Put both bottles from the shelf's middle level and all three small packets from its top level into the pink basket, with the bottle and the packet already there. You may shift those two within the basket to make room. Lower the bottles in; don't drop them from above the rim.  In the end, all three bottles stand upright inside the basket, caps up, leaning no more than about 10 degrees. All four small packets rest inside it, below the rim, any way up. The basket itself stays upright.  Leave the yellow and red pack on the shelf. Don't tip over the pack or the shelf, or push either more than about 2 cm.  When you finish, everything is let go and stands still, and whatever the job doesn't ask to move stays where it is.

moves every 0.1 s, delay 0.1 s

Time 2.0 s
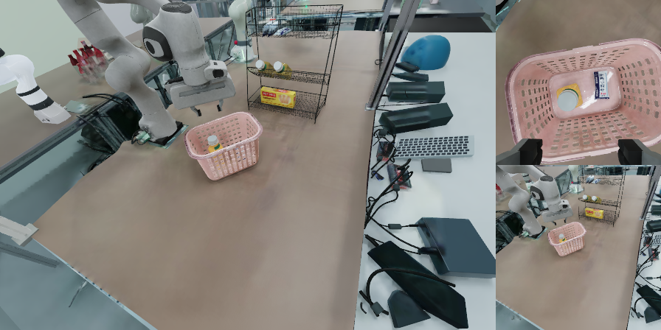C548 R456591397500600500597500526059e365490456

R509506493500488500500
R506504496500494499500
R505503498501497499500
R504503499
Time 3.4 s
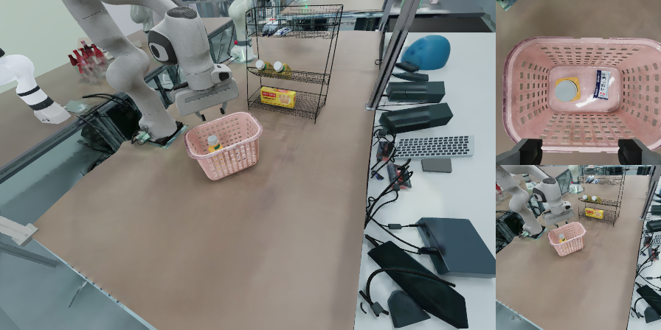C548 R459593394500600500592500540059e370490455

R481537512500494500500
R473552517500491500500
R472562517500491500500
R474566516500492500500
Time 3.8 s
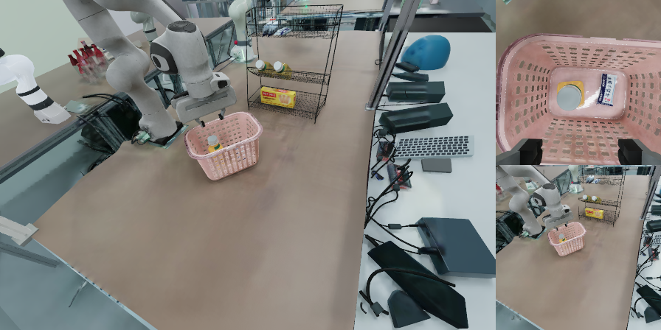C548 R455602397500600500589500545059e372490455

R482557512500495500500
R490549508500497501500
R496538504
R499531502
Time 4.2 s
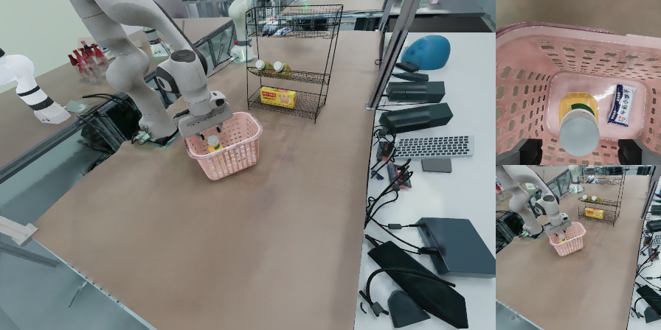C548 R450618400500600500587499549059e379491455

R499521502
R499513502
R500506503
R501502504
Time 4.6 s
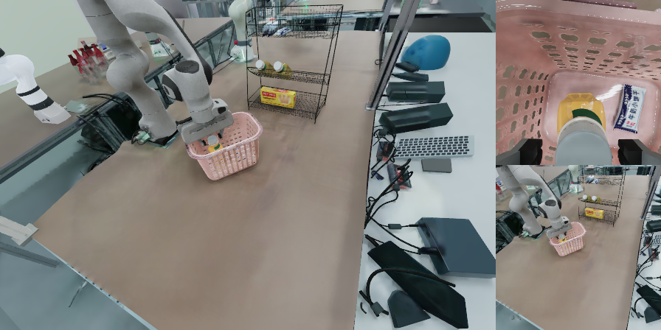C548 R449624399499600500587501550059e387493455

R501501504
R501501504
R501501504
R500501503
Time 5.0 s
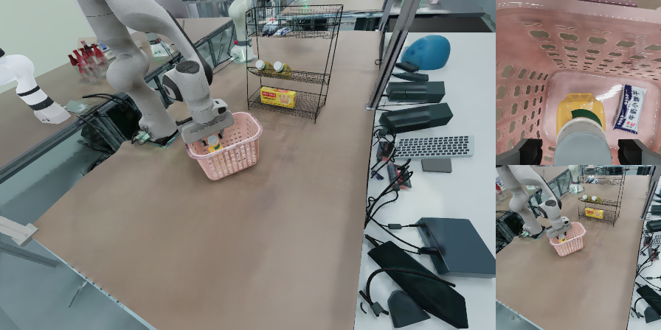C548 R450624399499600500587501550059e387493455

R499501502
hold
R498501500
R498500500
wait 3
R499500500500500499491
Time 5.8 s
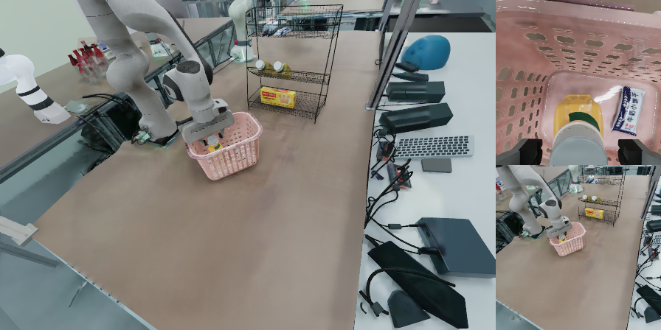C548 R450625400500600500587500550059e387493455

R500499500500500499491
R500499501500500500483
R500499501500500500483
R500499501500500500483
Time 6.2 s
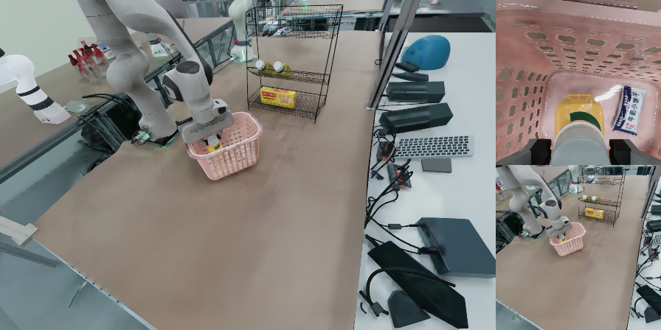C548 R450625400500600500587500550038e387493455

R500499501500500500483
R500499501500500500491
R500499501500500500491
R500499501500500500491
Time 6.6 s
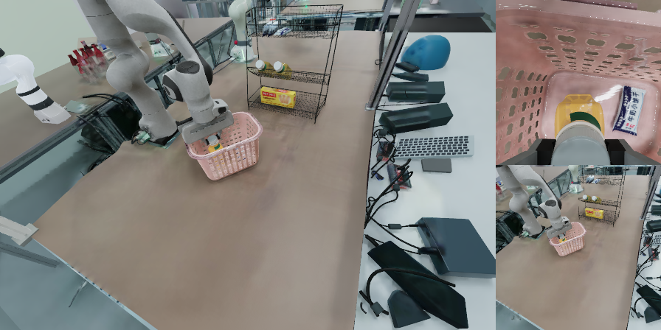C548 R450625400500600500587500550037e387493455

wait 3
R501493502
R501487504
R504487512500504500490
R507487519501507500490
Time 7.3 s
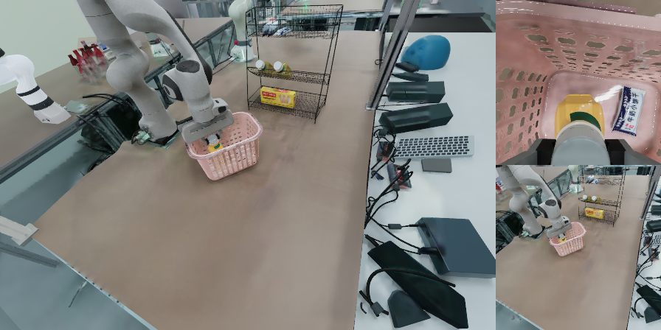C548 R450624401500600499587501550037e386492455

R509490526501510500490
R510493529501511500490
R508498525501509500490
R506502519500507501490
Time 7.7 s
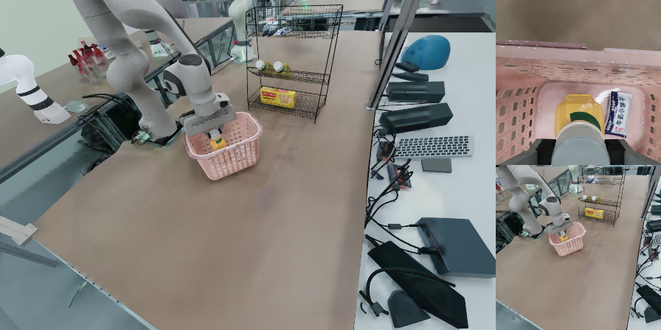C548 R452622408501600500591499542037e383492456

R504506510500505501490
R503508504500503500490
R504506500
R505505498
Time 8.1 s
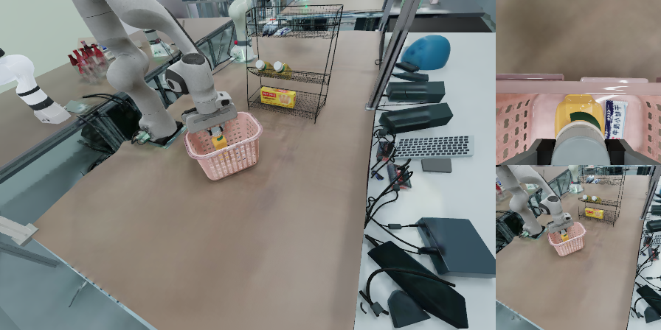C548 R452624412500600501592500539037e383491456

R505503498
R506503498
R506502498
R506502498
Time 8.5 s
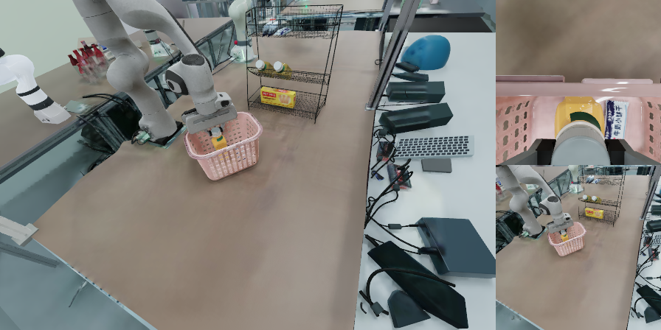C548 R452624412500600501592500539037e383492456

R505502498
R504501497
R504500496
R502500496
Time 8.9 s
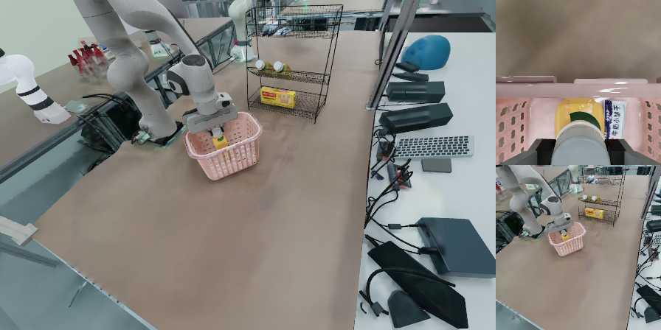C548 R453625412501600500593499538037e384492457

R501500497
R500500498
hold
hold
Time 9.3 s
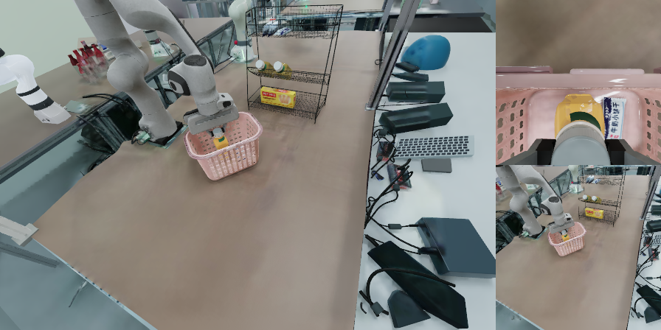C548 R454625411501600500592500538037e385492457

hold
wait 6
R499500501500500501514
R499500501500500501510
R499500501500500501509
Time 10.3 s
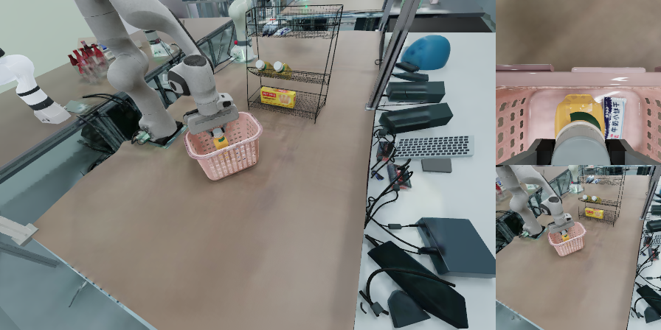C548 R454625411501600500592499538049e385492457

hold
R498500501
hold
hold
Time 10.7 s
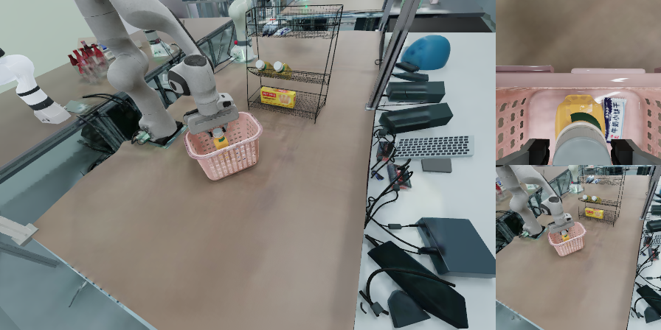C548 R454625411500600500592500538048e385492457

hold
hold
hold
R500489500
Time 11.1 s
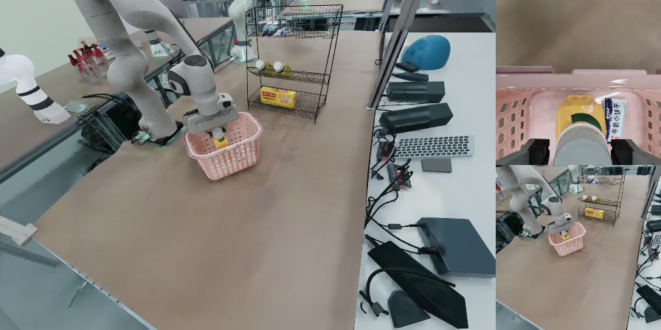C548 R453625411500600500592500539048e384492456

R500479500
R501458502
R502441504500502498500
R509430517501507497500
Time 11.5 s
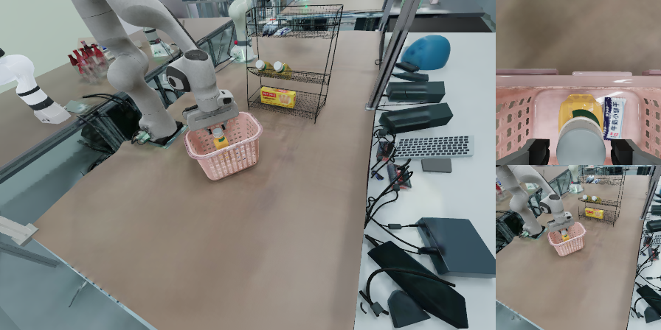C548 R454618411497600499592503539048e377491456

R516425530501511497500
R526428549501516497500
R533433562500519498500
R538439569499521499500
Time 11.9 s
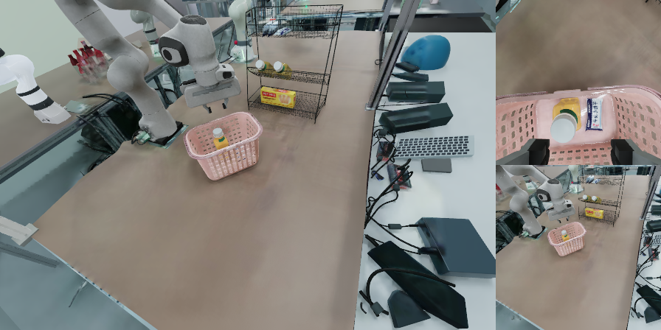C548 R461596422500600500597500526048e363490458

R541443572499523500500
R544445573501524500500
R545446573502524500500
R546446572502524500500
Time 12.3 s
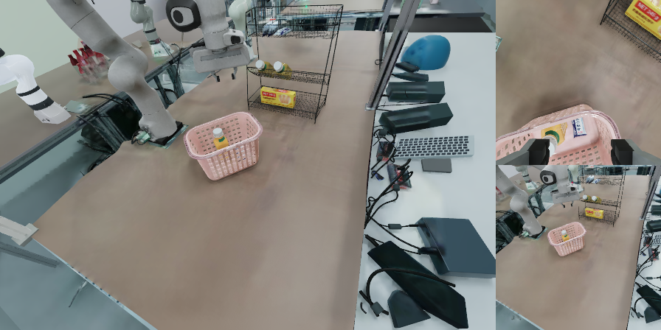C548 R473578443501600498600499503048e360489461

R547447572502524501500
R550448573503524501500
R552450574503524501500
R554452575503523502500
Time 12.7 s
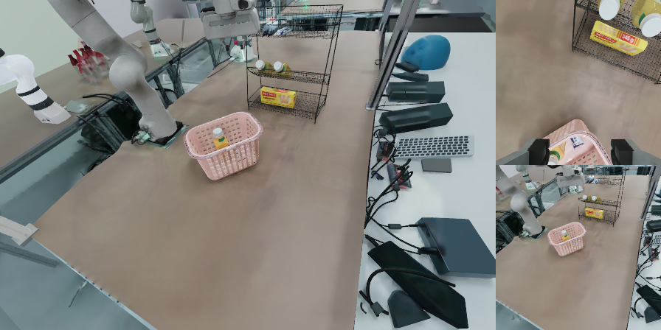C548 R484560463502600497598497479048e365489464

R555454576503523502500
R556462578503520502500
R557469580504517502500
R557481581504513503500
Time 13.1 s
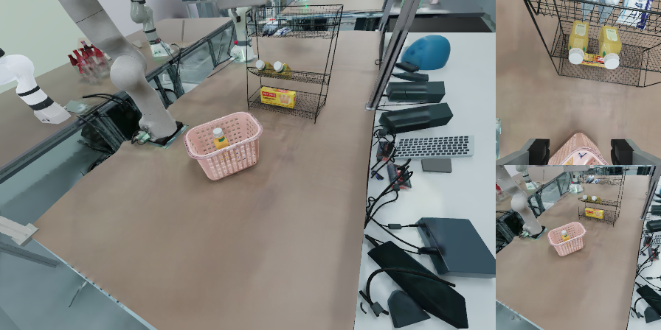C548 R495546481503600497592496460048e375490468

R557490581504510503500
R553500575504506503500
R548506569504504503500
R539509555503502503500
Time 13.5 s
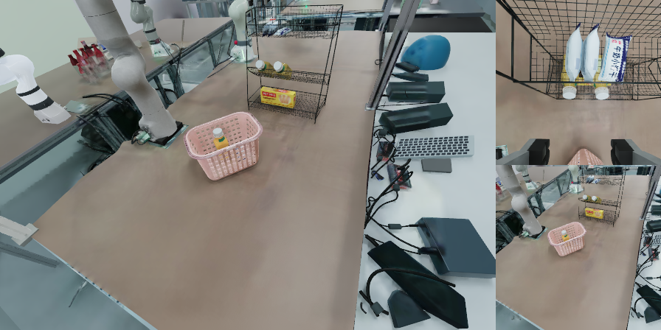C548 R509541505502600497587496451048e391493474

R532509543503501503500
R523507528503500502500
R516505517503499502500
R510504511503499502500
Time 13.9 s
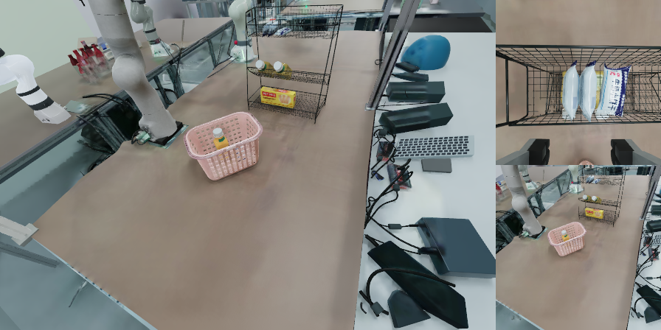C548 R516542513501600497586498450048e401497478

R507504508503499502500
R505505508503499501500
R505506508503499501500
R504506508503499501500
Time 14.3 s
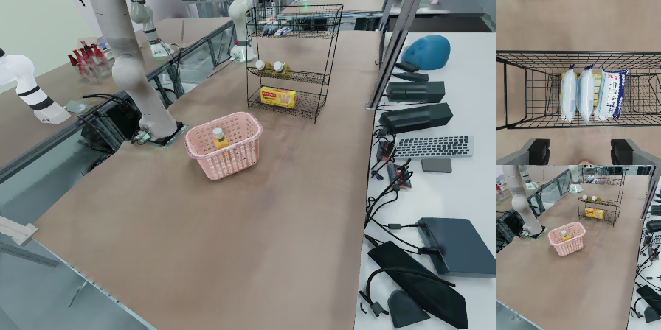C548 R516542514501600498586498450048e402498478

R504505506503499501500
R503503503
hold
hold
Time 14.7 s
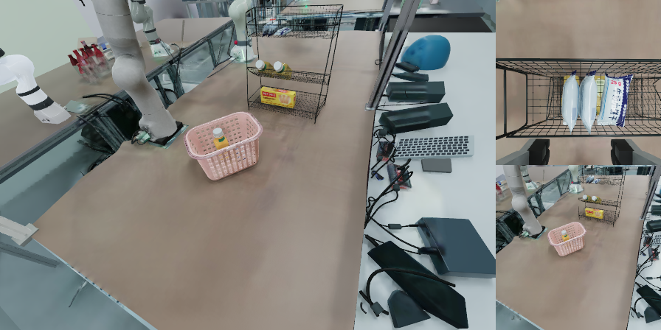C548 R517544516499600500586500450048e404499479

R500498499
hold
hold
hold
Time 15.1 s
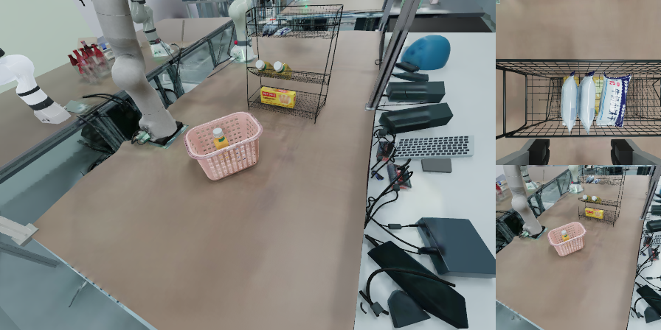C548 R518543515500600500587500450048e404499479

hold
hold
R502508501500501500530
R505516503500503500530
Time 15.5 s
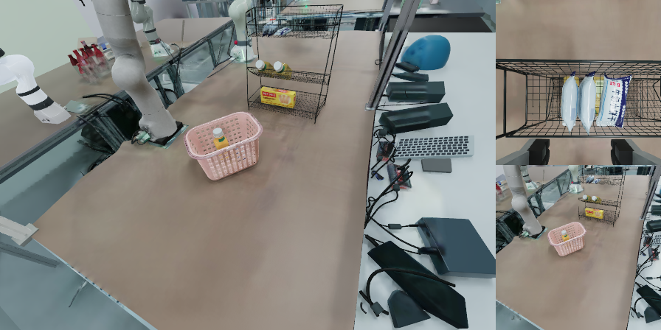C548 R518543515500600500587500450058e404499479

R507530504500504500519
R508542504500505500500
R506549503499504500500
R502550502499504500500
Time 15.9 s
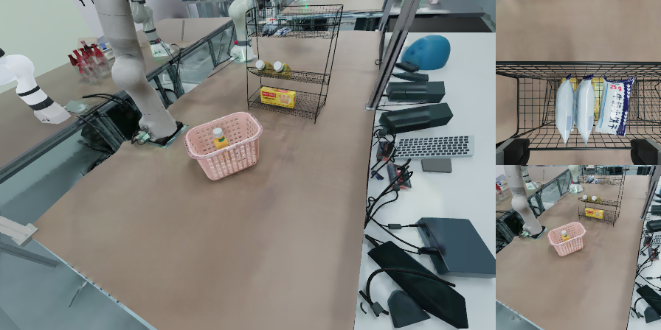C548 R520550516500600500586500449078e405500479

R499542501499503500500
R498534500
R497526500
R497522500
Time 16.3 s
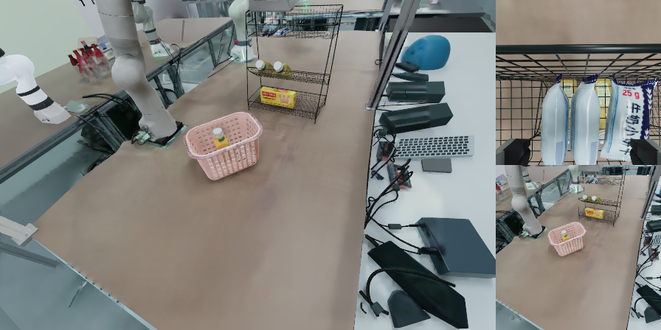C548 R521563517499600500586501449078e407501479

R498516499
R498510499
R498506499
R498504500
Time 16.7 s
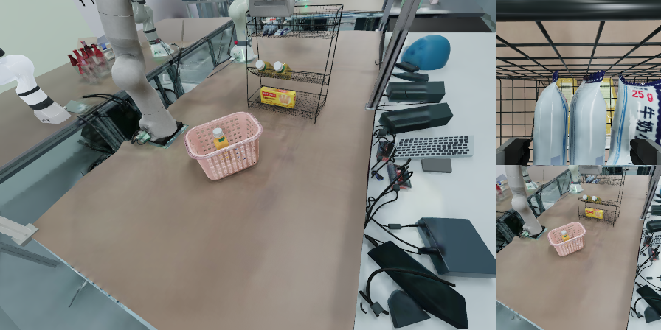C548 R520566516499600500586501449078e407501479

R498503500
R498503500
R498503500
R498501499
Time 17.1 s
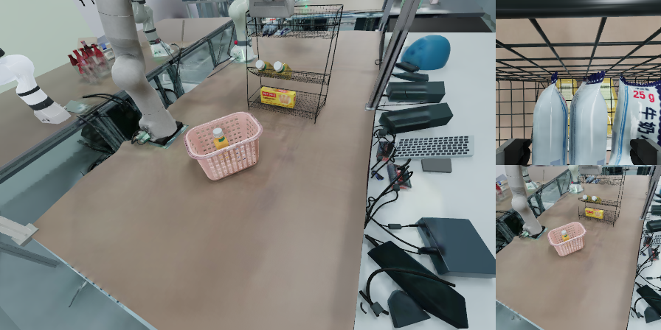C548 R520567517499600501585501448078e407501479

R499500498
R499499498
R499498498
R499499498
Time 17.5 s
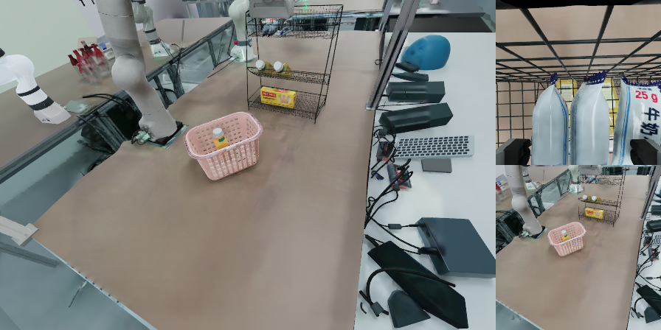C548 R520567517499600500585501447078e407501479

hold
hold
hold
hold
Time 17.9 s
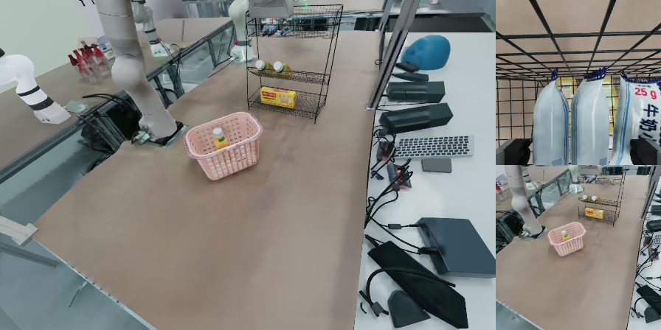C548 R520567516500600500585500447078e406501479

R501500500500500500495
R501500500500500500495
R501500500500500500495
R501500500500500500495
R500500501500500500495
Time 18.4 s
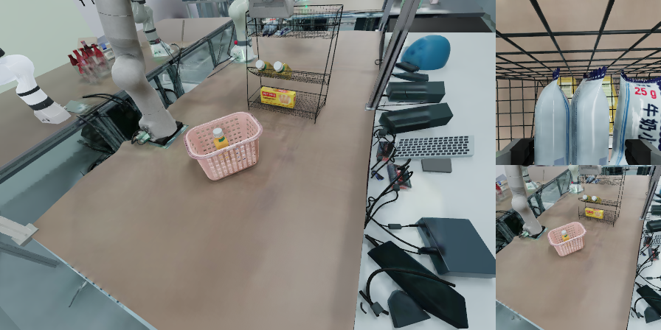C548 R520567516500600500585500447068e406501479

R500500501500500500495
R501500500500500500495
R501500500500500500495
R501500500500500500495
